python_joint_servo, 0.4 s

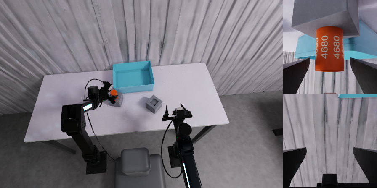R joints 2 2 1 -1 0 1, 243 -238 258, 100 5 -2, -5 100 2, 84. L joints -1 108 52 11 33 28, 440 153 133, 61 -56 -56, 68 74 -1, 69. Camera -150 -35 1072, 52 -2 -86, -7 -100 -2
right.servo_j([0.038, 0.033, 0.015, -0.018, 0.000, 0.017])
right.gripper.move(0.084)
left.servo_j([-0.019, 1.876, 0.907, 0.197, 0.576, 0.491])
left.gripper.move(0.069)

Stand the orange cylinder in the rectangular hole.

left.servo_j([-0.019, 1.896, 0.896, 0.215, 0.567, 0.489])
left.gripper.move(0.030)
